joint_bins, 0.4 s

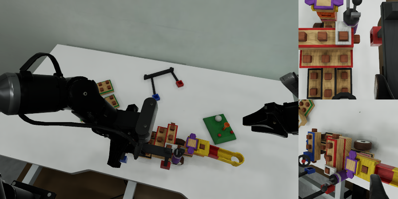R joints -14 95 -51 47 63 -45, 288 -233 225, 14 63 -76, 8 -78 -62, 36. L joints -39 86 -44 -39 38 77, 176 29 209, -3 -51 -86, -100 2 2, 21. Camera 21 -22 643, 56 12 -82, 21 -98 0

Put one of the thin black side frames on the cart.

128 128 128 128 128 128 91 129 136 128 124 123 140 0
